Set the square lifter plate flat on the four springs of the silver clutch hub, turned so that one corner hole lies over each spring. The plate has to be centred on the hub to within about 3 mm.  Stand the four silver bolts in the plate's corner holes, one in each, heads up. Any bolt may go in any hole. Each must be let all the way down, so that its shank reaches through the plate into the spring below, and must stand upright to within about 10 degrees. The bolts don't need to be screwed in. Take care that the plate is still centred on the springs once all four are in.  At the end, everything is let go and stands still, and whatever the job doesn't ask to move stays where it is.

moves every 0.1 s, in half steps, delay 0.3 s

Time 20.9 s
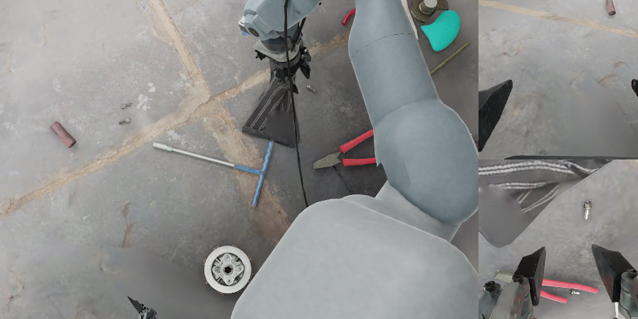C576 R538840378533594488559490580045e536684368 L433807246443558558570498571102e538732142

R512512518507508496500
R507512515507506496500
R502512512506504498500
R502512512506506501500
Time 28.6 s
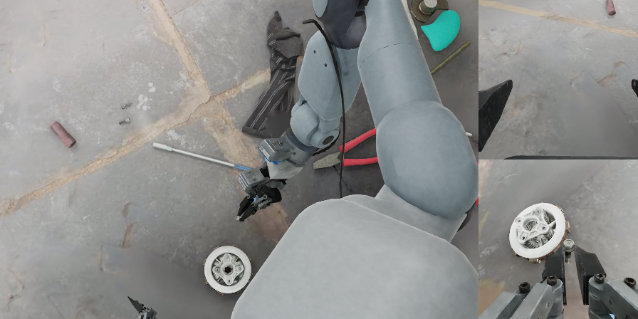C576 R498837294449567446447525581011e545703367 L433807246443558558570498571102e538732142

R472506438502492527490e518562475
R483506464500496516490e534542485
R485512479501500514490
R483514473504498517490
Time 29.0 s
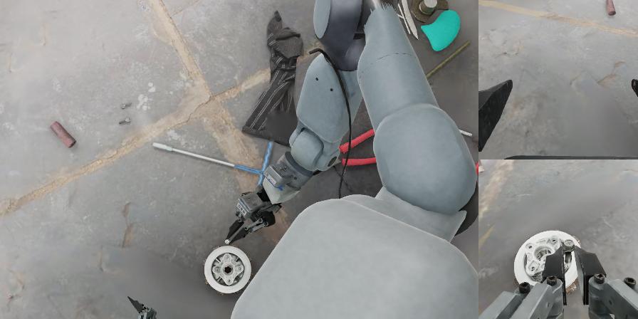C576 R491837281440555442437512577011e547714363 L433807246443558558570498571102e538732142

R485514463501498517490
R492510481500500510490e528530484
R495516491502500506490e535526486
R493518495502500506490
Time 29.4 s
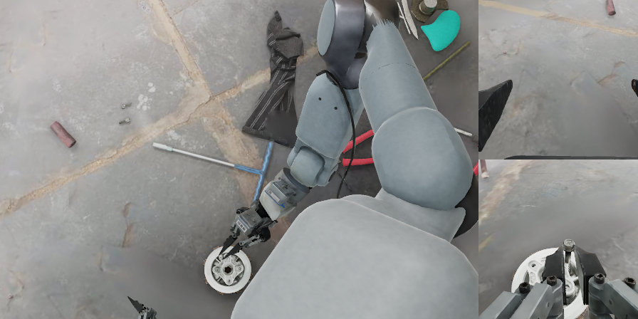C576 R488839273435548441434503575011e550723359 L433807246443558558570498571102e538732142

R494518492501500504490
R494514492501500504490
R496512493501500504490e523520487
R498512494501500504490e530522486
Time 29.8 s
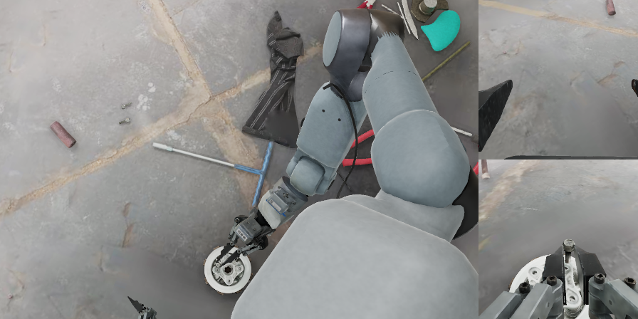C576 R486841270433545440433499574011e553729356 L433807246443558558570498571102e538732142

R499514498501502504490
R497514500
R497506497
Re510504497
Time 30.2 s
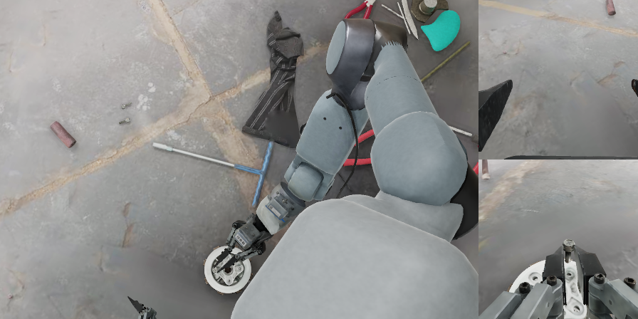C576 R485843268432542440433496574011e555733353 L433807246443558558570498571102e538732142

Re512504498
R504502505
R504502505
R504502505
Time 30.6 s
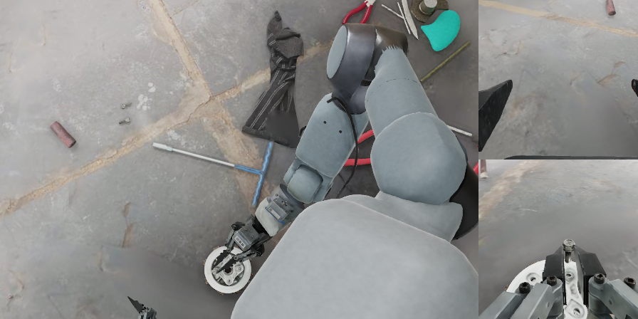C576 R484844267432542440433496574011e556734352 L433807246443558558570498571102e538732142

R504502502
hold
hold
hold
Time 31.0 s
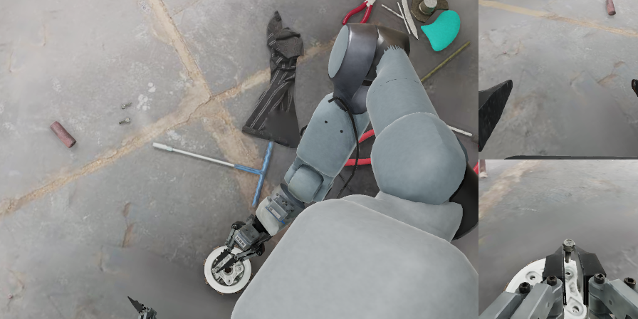C576 R485845267432542440433496574011e557734352 L433807246443558558570498571102e538732142

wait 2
R501506504
R504512507
R504512505
R502506499e519510492
R499504496e524510491
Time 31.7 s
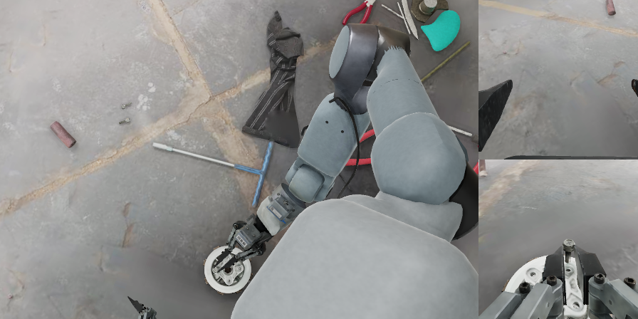C576 R485845268431542441433495574011e557734352 L433807246443558558570498571102e538732142

R498506501
R500508503
R500506500
R499506496
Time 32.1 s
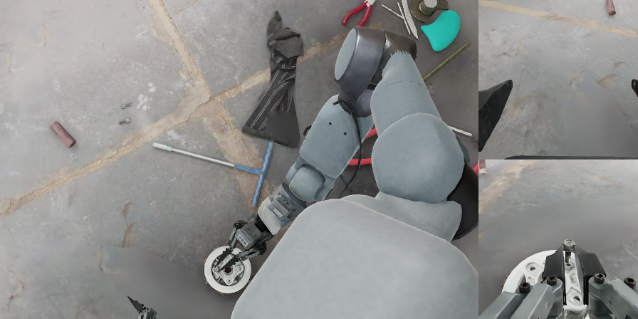C576 R486847268431542441433496574011e560736350 L433807246443558558570498571102e538732142

R499508496e517512489
R500508497e521512488
R501506502
hold
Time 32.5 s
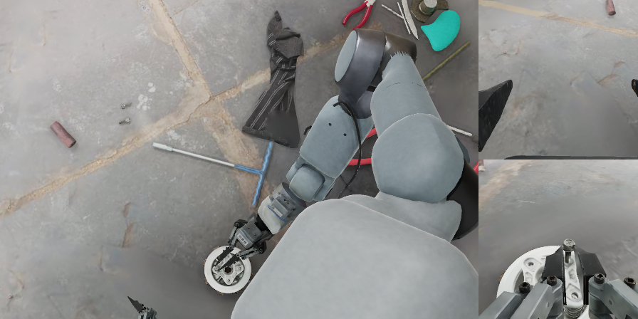C576 R485848269431542441433495574011e560737350 L433807246443558558570498571102e538732142

hold
hold
R499504498
R499506498
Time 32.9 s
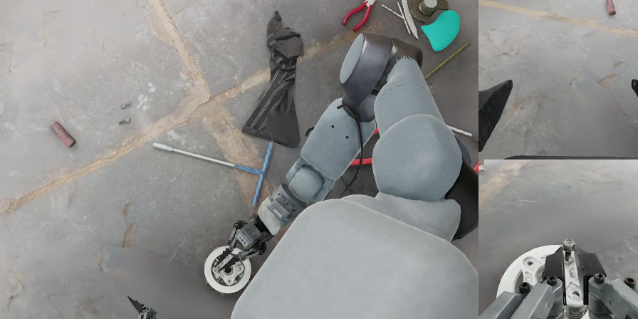C576 R485849268431542441433496574011e562738348 L433807246443558558570498571102e538732142

R497508497
R499506496
R497502497498500501514e514508491
R497500497498500501510e515506493
R498500501500500500507
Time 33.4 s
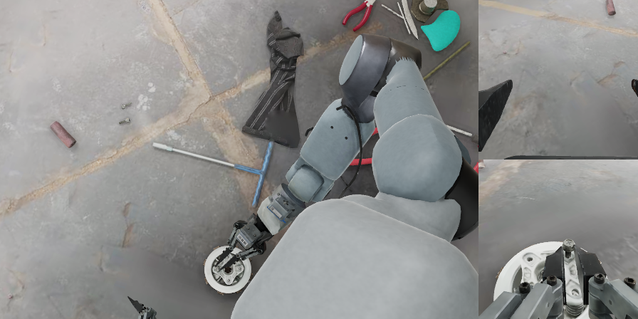C576 R485850269432542441433495574011e562739348 L433807246443558558570498571102e538732142

hold
hold
hold
R508482506500500500519
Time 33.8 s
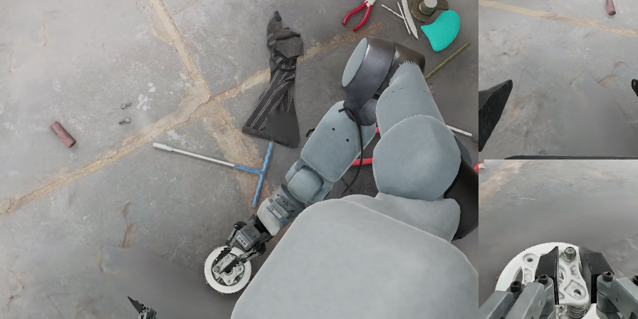C576 R485851268432542440433495574020e564740347 L433807246443558558570498571102e538732142

R518464516500500500519
R525456524500500500532
R528456521498500501523e548466520
R516474510498500501514e535482508
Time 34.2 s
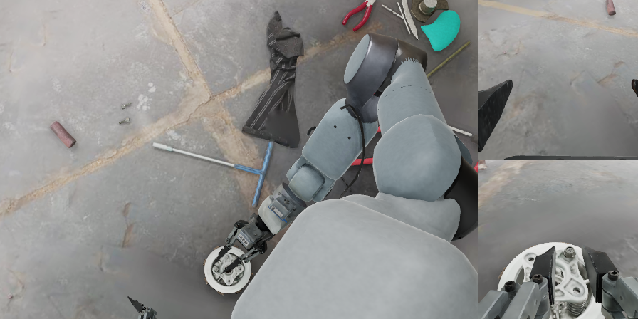C576 R487849270432542440433495574031e565738348 L433807246443558558570498571102e538732142

R504492499
R499496493
R501498494
R501498494
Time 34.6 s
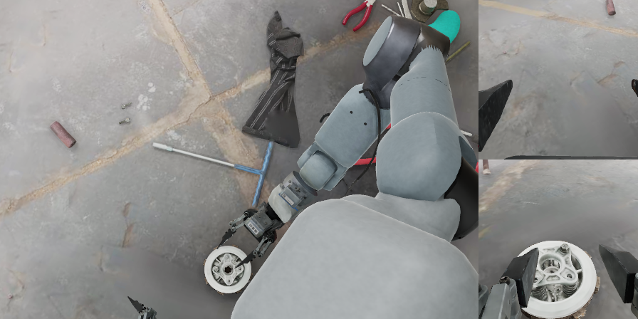C576 R491843274431542441433495574058e572732352 L433807246443558558570498571102e538732142

R501498494
R501498494
hold
hold
hold
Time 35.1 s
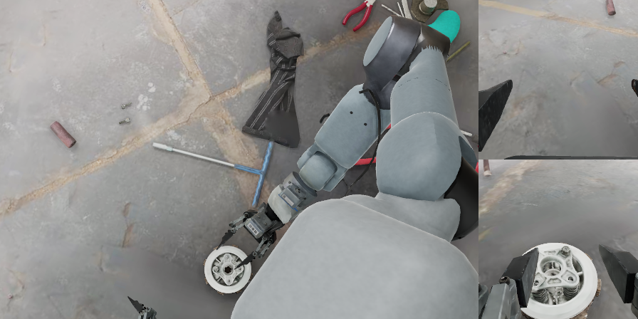C576 R491842274431542440433495574058e572732352 L433807246443558558570498571102e538732142

hold
R517484514505502491500
R537470529509506482500
R547468541510508481500
R552478538507508481500
R552486540507508481494
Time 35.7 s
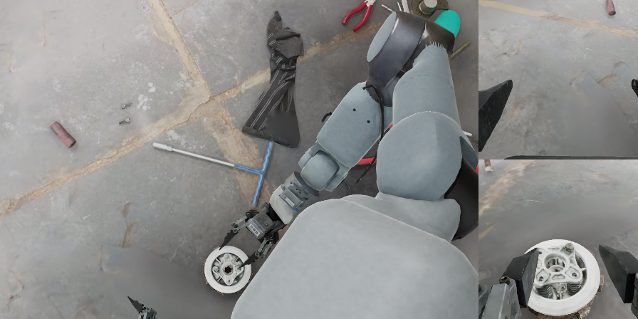C576 R494841275433547442433496574058e575729354 L433807246443558558570498571102e538732142

R554494543510508481494e549450509
R554496543510508481494e548452505
R556496542509508480500
R556496542511508478500
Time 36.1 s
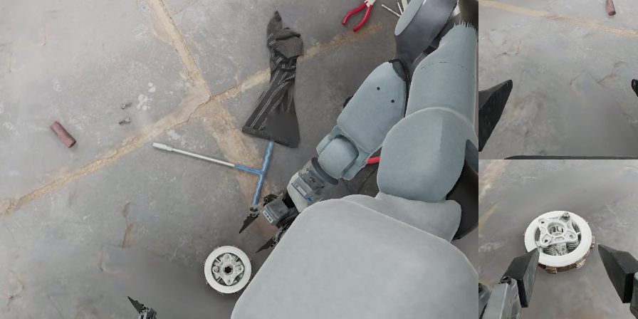C576 R505838284438560450437500578055e584717359 L433807246443558558570498571102e538732142

R553496545512508480500
R554496543509508480495
R556496542509508480495
R555496545510508481494
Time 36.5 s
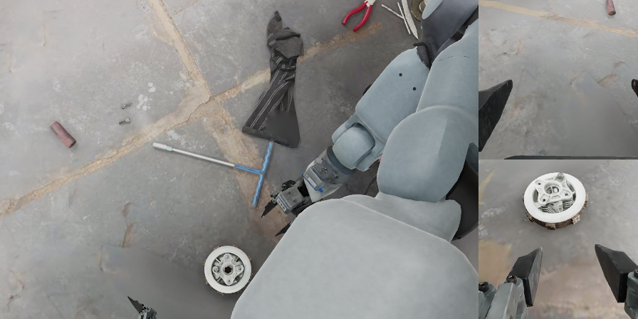C576 R517839293446573459442503581051e592707360 L433807246443558558570498571102e538732142

R554496543510508481500
R555498545511508478500
R554498543509508480500
R553498545510508481495
